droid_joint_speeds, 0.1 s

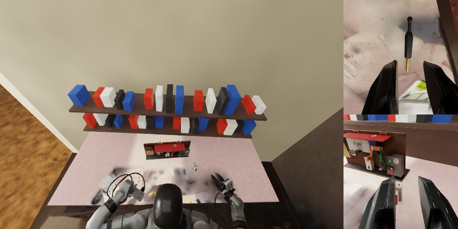R joints 47 -68 -32 -16 79 -18 42, 236 -267 183, 85 53 -4, 53 -85 -1, 24. L joints 62 88 66 -49 3 13 -80, 139 249 68, 5 7 -100, -92 38 -2, 27. Camera -69 12 1021, 70 1 -72, 4 -100 3

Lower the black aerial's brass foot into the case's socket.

[0.00, 0.00, 0.00, 0.00, 0.00, 0.00, 0.00, 0.69, 0.01, 0.01, -0.03, 0.01, 0.03, 0.01, 0.05, 0.65]
